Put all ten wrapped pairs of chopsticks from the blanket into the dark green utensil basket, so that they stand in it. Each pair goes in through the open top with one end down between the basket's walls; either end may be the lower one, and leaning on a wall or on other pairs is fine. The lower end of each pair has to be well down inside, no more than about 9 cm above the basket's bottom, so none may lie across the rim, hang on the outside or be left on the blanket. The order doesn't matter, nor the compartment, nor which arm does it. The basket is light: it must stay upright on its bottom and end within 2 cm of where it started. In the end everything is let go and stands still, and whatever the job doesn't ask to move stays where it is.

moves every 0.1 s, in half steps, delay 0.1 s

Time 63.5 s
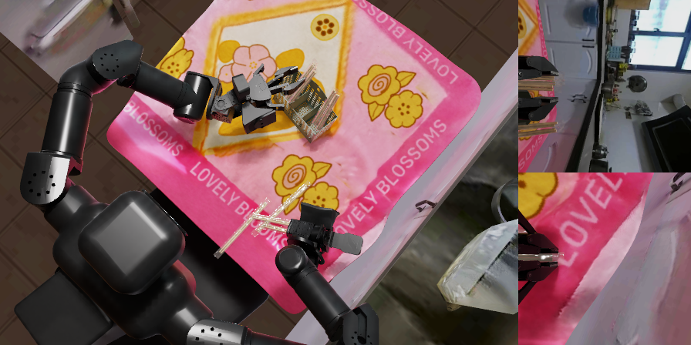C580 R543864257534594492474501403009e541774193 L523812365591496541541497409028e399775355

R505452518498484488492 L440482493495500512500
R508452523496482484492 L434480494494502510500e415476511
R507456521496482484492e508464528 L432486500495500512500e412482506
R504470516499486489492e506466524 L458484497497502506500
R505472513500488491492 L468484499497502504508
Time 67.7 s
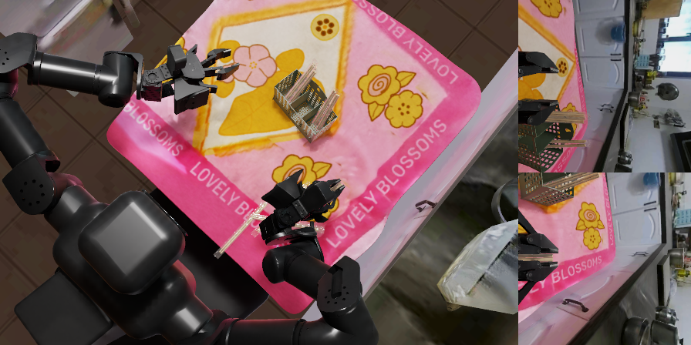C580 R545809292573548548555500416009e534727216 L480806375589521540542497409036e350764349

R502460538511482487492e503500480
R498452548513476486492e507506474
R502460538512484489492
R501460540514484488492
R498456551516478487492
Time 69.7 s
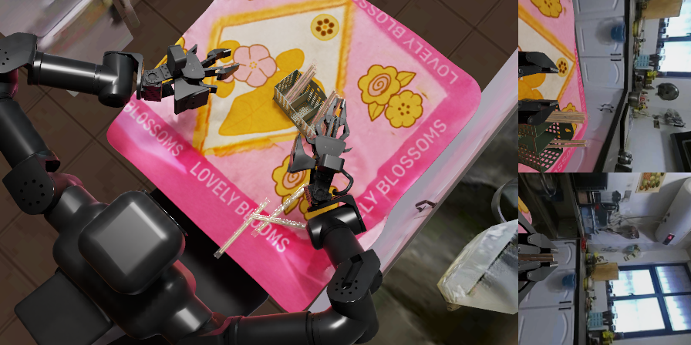C580 R542778337525484595597507475009e539744220 L480806375589521540542497409036e350764349

R508502528512490501492
R505504522507494501492
R503504519
R502502517503498501492
R503500514
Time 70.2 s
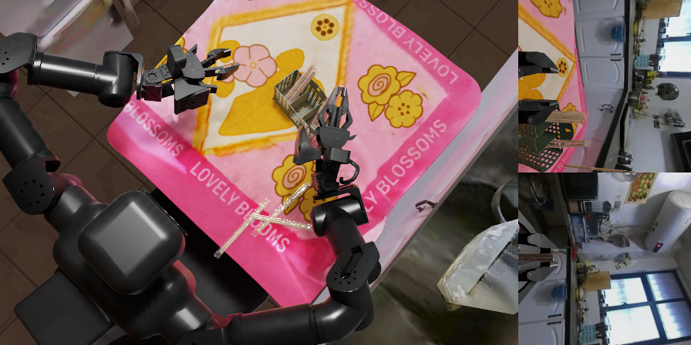C580 R543778343519478596598509482009e540752224 L480806375589521540542497409036e350764349

R502502512503498501492
R500502513
R503504514502498499492
R503502510
R502502504
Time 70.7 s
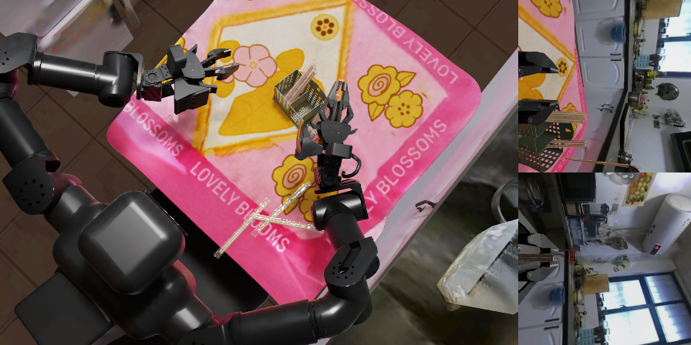C580 R544777347517476595598509484009e539754227 L480806375589521540542497409036e350764349

hold
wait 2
R500528500
R498554501
R496576497
R494582494
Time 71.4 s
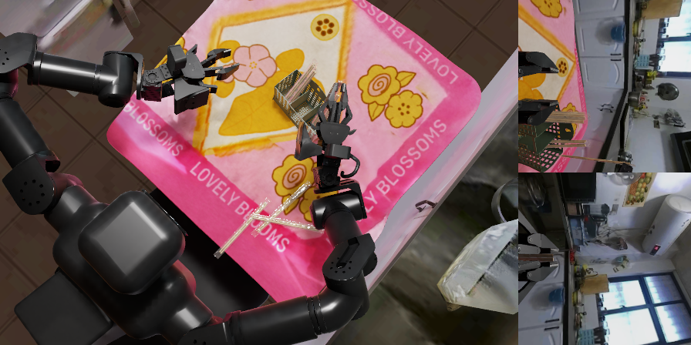C580 R544781347517475595598509485009e539757229 L480806375589521540542497409036e350764349

R494580492e494566506
R492580493e492570502
R496580493
R499570494
R495556496
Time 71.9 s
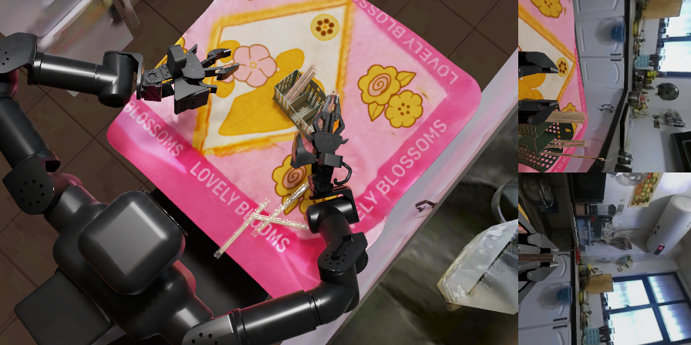C580 R542801346517475595598509484009e537772231 L480806375589521540542497409036e350764349

R495544496
R496526497500500500520
R497512499500500500520e498518492
R500500500500500500516e500510491
R504500498501500502505
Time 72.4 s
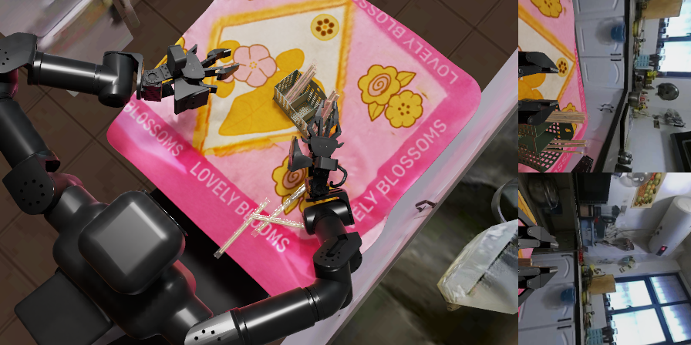C580 R540808345517475595598509485023e535779232 L480806375589521540542497409036e350764349

hold
hold
hold
R500500482496504500500
R497496468488510499500
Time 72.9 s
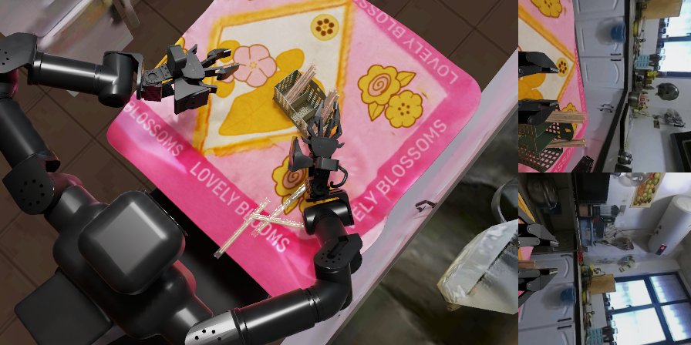C580 R541808345518476595598509484027e535778231 L480806375589521540542497409036e350764349

R495496460480516501500
R493494461474520502500
R493498461471522504500
R491498462472522506500
R491502462474522507500
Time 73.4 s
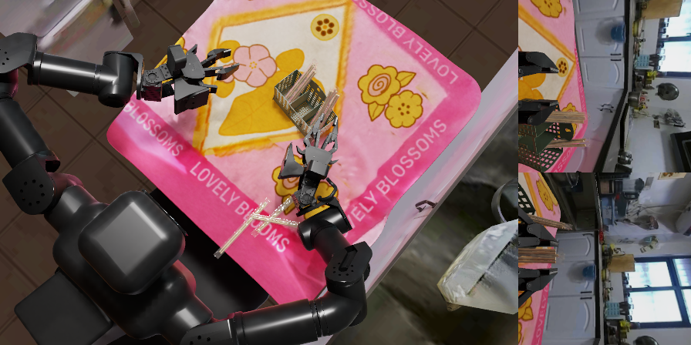C580 R541811334536497593593506464027e540765225 L480806375589521540542497409036e350764349

R491506462475522509500e507462474
R492512459474524511500e505470475
R493510456475526513500
R488512456477524512500
R488514456478524514500
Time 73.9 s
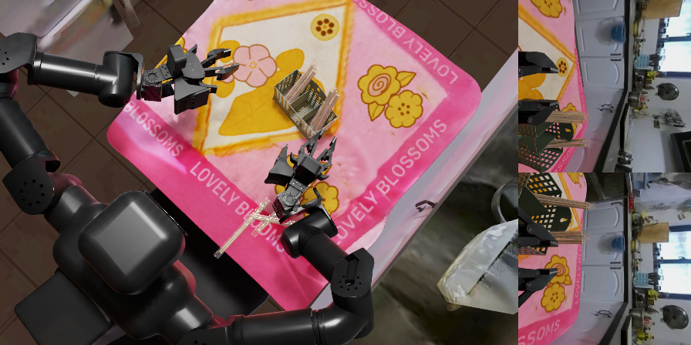C580 R541815324554521582583503444027e541756220 L480806375589521540542497409036e350764349

R490520455479524516500
R490520455480524517500
R492522455480524517506
R492522455481526519506
R492526455483526520506e502506495
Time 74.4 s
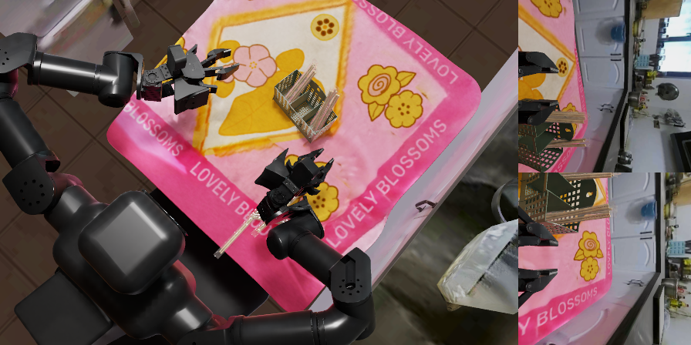C580 R539822310567546558565500424030e541753220 L480806375589521540542497409036e350764349

R490526455484526522500
R490532451485526524500
R489530454487526523500
R491534453488526524500
R492534455489526526500
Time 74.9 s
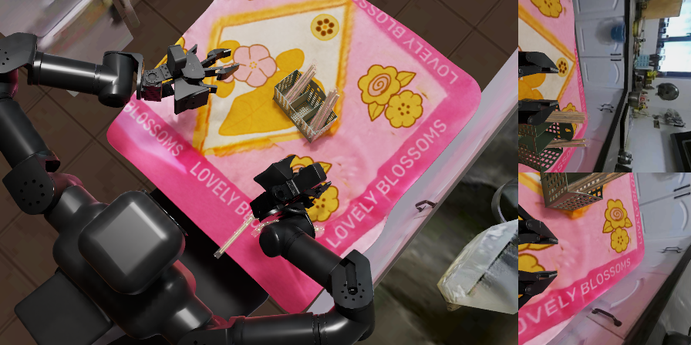C580 R538830298568566533545498410034e541755218 L480806375589521540542497409036e350764349

R492534455491528525500e500494500
R492532455493528526500e499490503
R491530457495526525500
R494530458495528525500
R492532459496528527500
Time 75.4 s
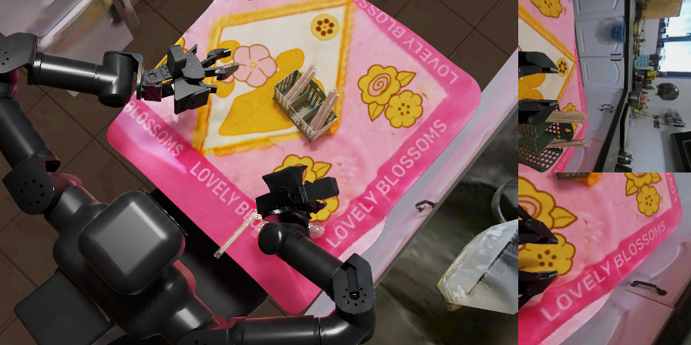C580 R536839285556582510521498402034e542756216 L480806375589521540542497409036e350764349

R493532461499528528500e504506473
R496532462502528529500e503504471
R496528463501526527500
R497526468502526526500
R497526472505524522500
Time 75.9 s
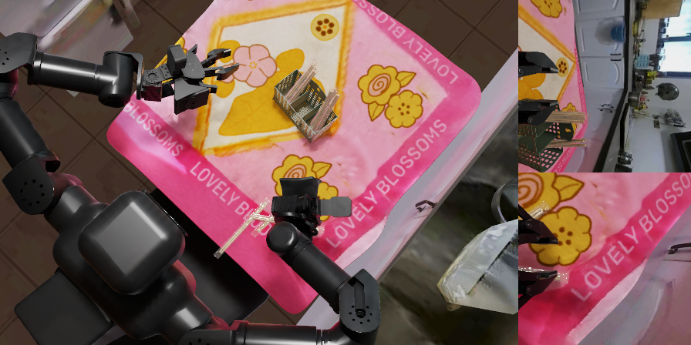C580 R535848275535594498497499400034e543759208 L480806375589521540542497409036e350764349

R497520481504518516500
R499516485502512512500
R499514489502508508500
R501512488503508505500
R499510489503506505500e497522477
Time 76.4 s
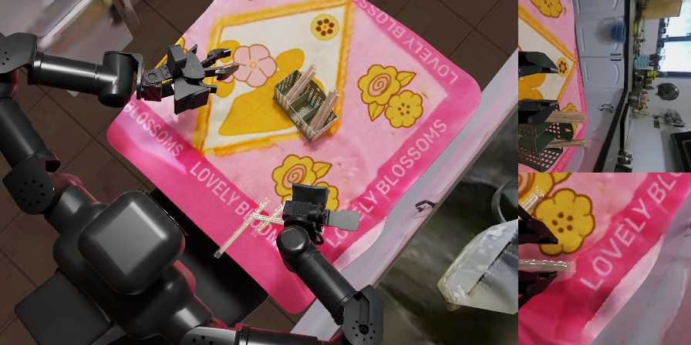C580 R534852270523597496485500401034e543763202 L480806375589521540542497409036e350764349

R497510490503506505500e497522477
R495512491501506506500
R498510492501504506500
R501508493502504504500
R500504496
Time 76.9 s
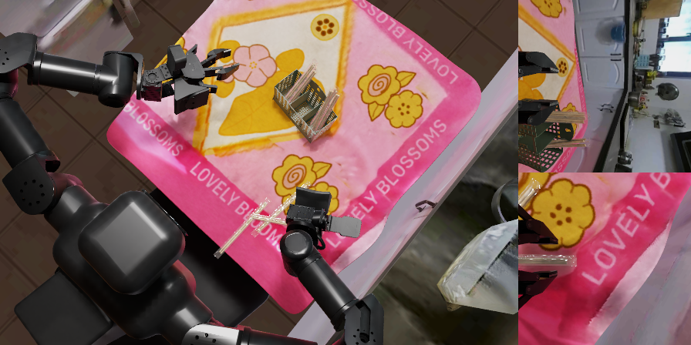C580 R534855267518598496480500402034e542766197 L480806375589521540542497409036e350764349

Re498510492
Re498508492
hold
hold
hold
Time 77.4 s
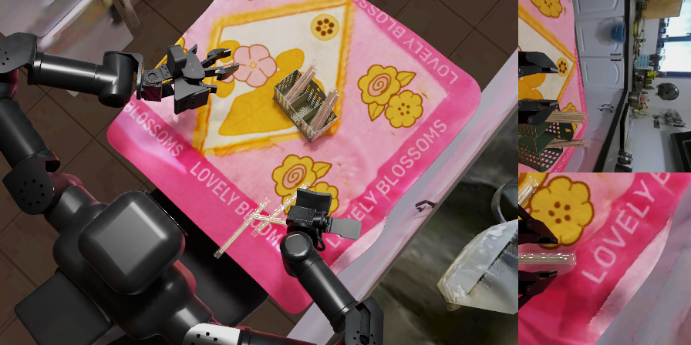C580 R534855267518598496479500402034e542768196 L480806375589521540542497409036e350764349

hold
R497518499
R495538498
R494548494
R497544495
R498532496e496528497
R499522498e494526494
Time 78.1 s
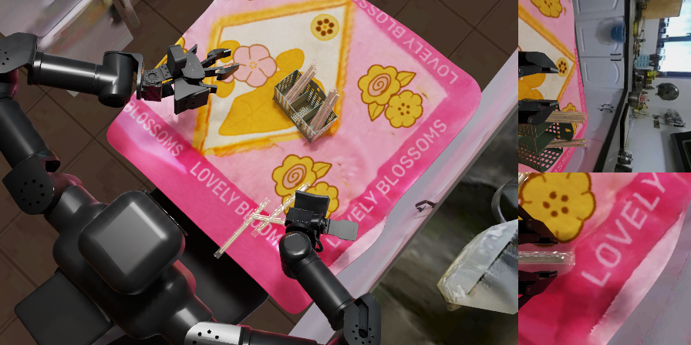C580 R533862267518598497479501402034e542771198 L480806375589521540542497409036e350764349

R496512497501502502466
R501504497501502502466
R502498499500500500477
R500498500500500500492
R500498500500500500492
